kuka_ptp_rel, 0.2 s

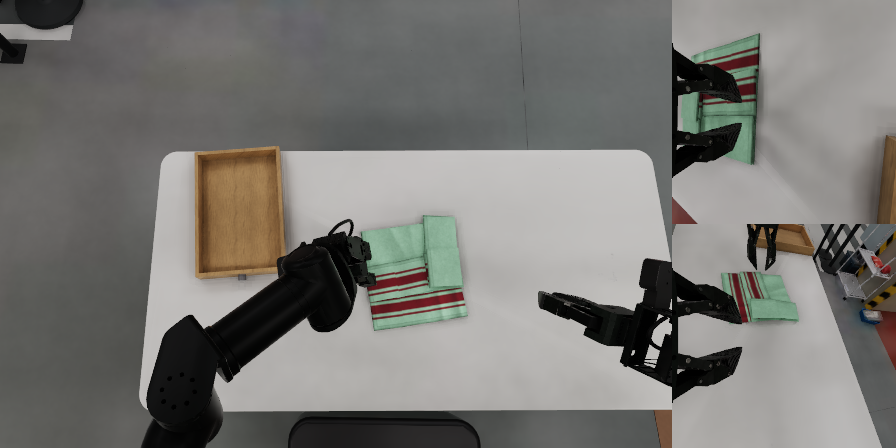R joints -10 -48 0 -104 -124 70 -54, 449 -255 168, 42 38 -82, 0 -91 -42, 36. L joints -70 30 -93 -77 -143 -41 40, 523 76 40, 7 -37 -93, 98 18 0, 32. Camera 338 150 1099, 26 1 -97, 2 -100 0

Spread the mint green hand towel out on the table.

R: GRIP(35.9)
L: PTP_REL {A1 0.39, A2 -0.32, A3 -0.11, A4 0.74, A5 -0.19, A6 0.51, A7 -0.07}
L: GRIP(32.0)
